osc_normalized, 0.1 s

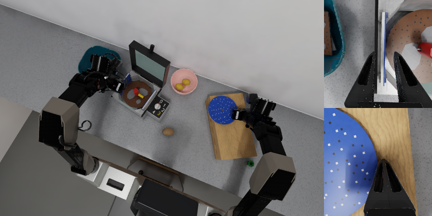R 530 -253 103, 50 16 -85, 33 -94 1, 0. L 420 349 174, 50 -9 -86, -19 -98 -1, 25. Camera 204 38 907, 22 9 -97, 38 -92 0

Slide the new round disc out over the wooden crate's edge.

[-0.007, 0.024, 0.012, 0.000, 0.000, 0.000, 1.00, 0.000, 0.000, 0.000, 0.000, 0.000, 0.000, 0.47]
